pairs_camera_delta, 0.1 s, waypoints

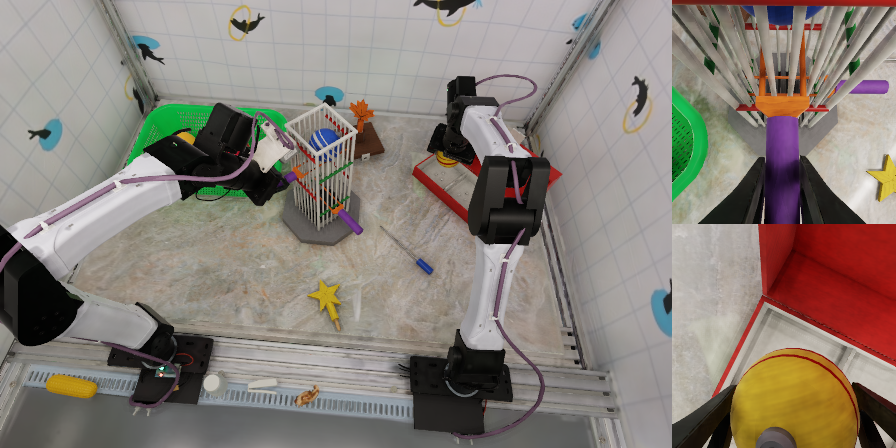R 291 -179 983, 14 17 98, 91 36 -19, 64. L -111 -84 769, 48 4 87, 64 66 -39, 18. Camera 829, 2 -52 -85

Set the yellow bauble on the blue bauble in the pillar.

R: position x=-24 y=-3 z=-34 rotation rx=+3.0 ry=-4.7 rz=-6.5 grip=-2 | L: position x=+0 y=+1 z=+0 rotation rx=+0.0 ry=+0.1 rz=+0.1 grip=-17
